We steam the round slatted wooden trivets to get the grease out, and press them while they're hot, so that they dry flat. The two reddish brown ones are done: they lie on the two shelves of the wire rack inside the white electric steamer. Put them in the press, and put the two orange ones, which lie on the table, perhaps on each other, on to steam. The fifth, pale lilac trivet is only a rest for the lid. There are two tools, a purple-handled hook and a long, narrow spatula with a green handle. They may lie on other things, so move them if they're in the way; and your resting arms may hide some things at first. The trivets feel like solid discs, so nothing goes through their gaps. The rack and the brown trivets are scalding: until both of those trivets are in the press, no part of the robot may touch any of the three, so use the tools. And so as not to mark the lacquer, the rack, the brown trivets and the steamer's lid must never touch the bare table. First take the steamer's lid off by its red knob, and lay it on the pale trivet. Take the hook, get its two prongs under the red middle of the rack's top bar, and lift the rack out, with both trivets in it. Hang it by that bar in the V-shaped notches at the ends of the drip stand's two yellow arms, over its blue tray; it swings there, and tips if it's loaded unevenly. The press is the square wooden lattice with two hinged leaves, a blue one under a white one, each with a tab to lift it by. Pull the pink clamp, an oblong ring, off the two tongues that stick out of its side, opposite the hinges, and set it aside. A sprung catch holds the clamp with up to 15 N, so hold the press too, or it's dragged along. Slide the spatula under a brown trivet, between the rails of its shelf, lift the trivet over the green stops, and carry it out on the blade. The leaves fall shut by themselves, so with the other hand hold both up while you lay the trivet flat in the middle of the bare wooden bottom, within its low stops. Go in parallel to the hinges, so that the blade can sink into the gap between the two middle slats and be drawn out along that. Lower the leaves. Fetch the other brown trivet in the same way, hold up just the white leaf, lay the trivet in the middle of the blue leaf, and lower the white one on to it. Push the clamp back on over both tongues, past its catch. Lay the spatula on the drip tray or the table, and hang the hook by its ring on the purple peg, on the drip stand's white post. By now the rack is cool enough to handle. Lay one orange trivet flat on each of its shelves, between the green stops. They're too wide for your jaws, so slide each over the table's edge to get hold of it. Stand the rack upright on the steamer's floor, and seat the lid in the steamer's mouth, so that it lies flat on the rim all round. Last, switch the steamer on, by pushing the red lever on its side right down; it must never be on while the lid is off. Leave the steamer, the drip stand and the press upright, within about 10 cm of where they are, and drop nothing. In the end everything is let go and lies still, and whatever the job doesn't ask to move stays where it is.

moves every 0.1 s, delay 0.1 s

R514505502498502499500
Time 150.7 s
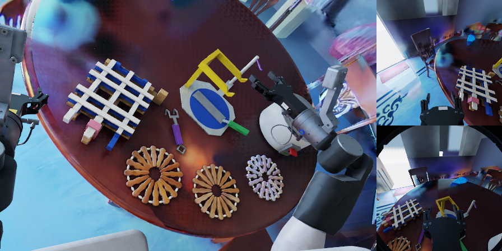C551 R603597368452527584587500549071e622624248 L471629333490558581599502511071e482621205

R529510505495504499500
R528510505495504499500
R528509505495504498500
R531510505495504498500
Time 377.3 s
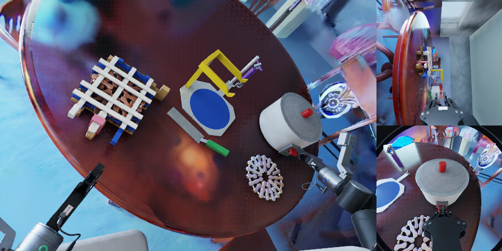C551 R690649354508561579599500490000e668587226 L519641304546500589499400500018e453597187

hold
hold
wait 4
R500506502
R499511504
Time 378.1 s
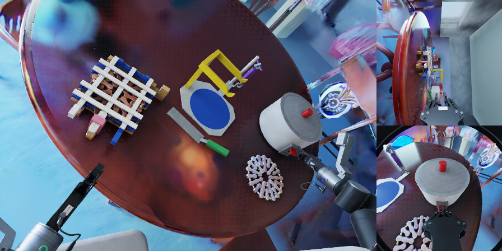C551 R690650355508561579599500490000e668587227 L519641304546500589499400500018e453597187

R499513502
R500511501
R500511500
R500511500
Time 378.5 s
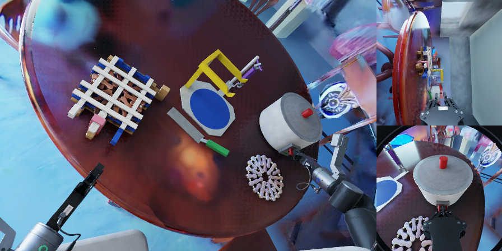C551 R690655356508561579599500490000e668589229 L519641304546500589499400500018e453597187

R500512499
R500512499
R500508499
R500505498
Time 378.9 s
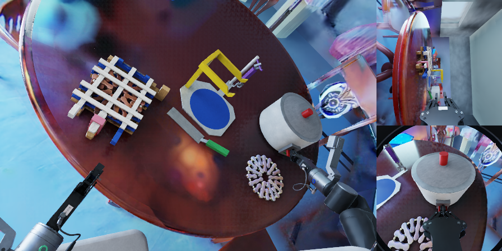C551 R690658357508560579600500490000e668590230 L519641304546500589499400500018e453597187

R499505497
R499505497
R499492494
R499479492
R500464487
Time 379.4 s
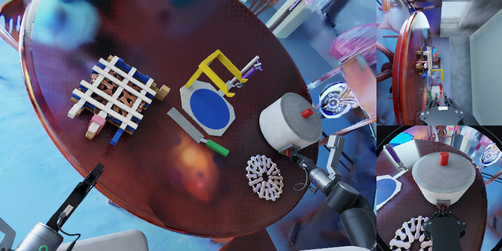C551 R690655356508561579600500490000e668589228 L519641304546500589499400500018e453597187

R500458482
R500457476
R500457473e490493469
R500464475e489496473
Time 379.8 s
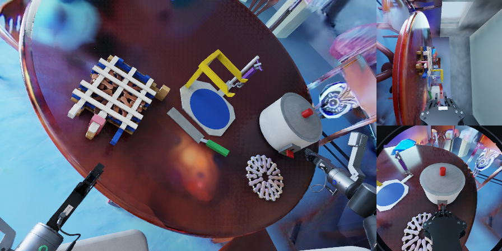C551 R689638349507561579600500490000e667584220 L519641304546500589499400500018e453597187

R500468479
R500483488
R501495495
R500501497
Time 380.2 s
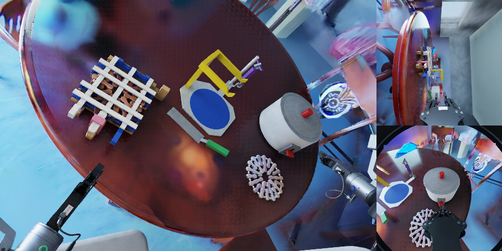C551 R689628343508561579600500490000e664583212 L519641304546500589499400500018e453597187

R500501498
R500501498
R500501498
R500501498
R500501498
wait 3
R500500500500500500540 L500500500500500500540
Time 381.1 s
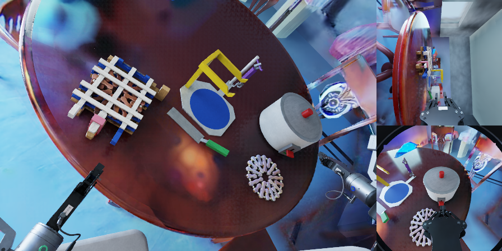C551 R689628342508561579599500490000e664583212 L519641304546500589499400500018e453597187

R500500500500500500540 L500500500500500500540
R500500500500500500540 L500500500500500500539
R500500500500500500540 L500500500500500500520
R500500500500500500529 L500500500500500500509
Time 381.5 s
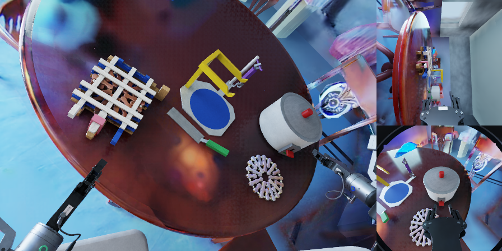C551 R689628342508561579599500490048e664583212 L519641304546500589499400500065e453597187

R500500500500500500516
hold
hold
hold
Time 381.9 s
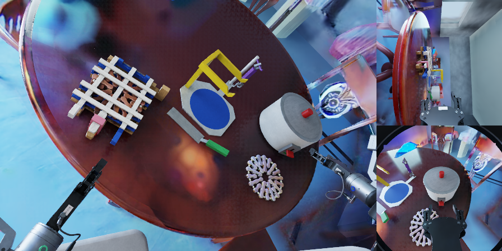C551 R689628342508561579599500490070e664583212 L519641304546500589499400500070e453597187

hold
hold
hold
hold
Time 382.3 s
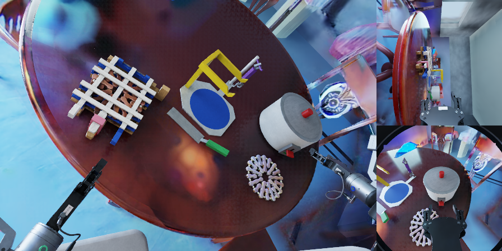C551 R689628342508561579599500490070e664583212 L519641304546500589499400500070e453597187

hold
hold
hold
hold
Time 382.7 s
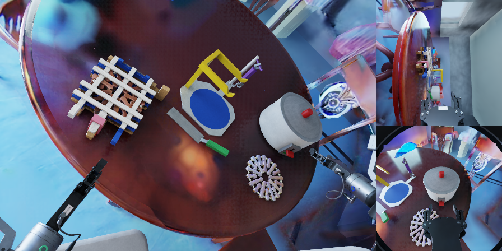C551 R689628342508561579599500490070e664583212 L519641304546500589499400500070e453597187

hold
hold
hold
hold
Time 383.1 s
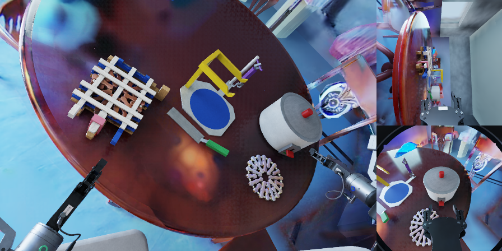C551 R689628342508561579599500490070e664583212 L519641304546500589499400500070e453597187

done
